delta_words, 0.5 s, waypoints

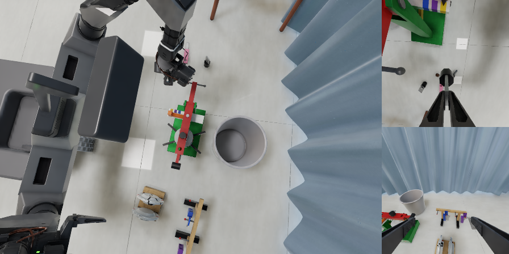R -246 560 -211, 83 55 -11, -13 0 -99, 94. L -81 787 371, 0 96 27, -100 -1 6, 6. Camera 1080, 0 99 16, 100 0 0

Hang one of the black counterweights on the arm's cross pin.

L right 14 up 26 near 36 cw 9 close 6
